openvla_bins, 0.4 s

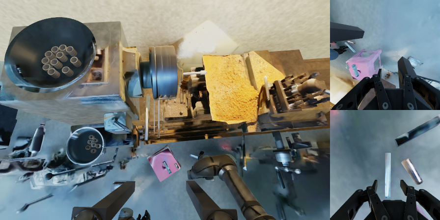R 358 505 1526, 1 27 96, -30 92 -26, 71. L -159 759 1060, 4 -4 100, -85 53 5, 54. Camera 1646, -1 -27 -96

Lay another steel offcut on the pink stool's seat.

129 133 145 128 128 126 122 128 128 128 128 128 128 156
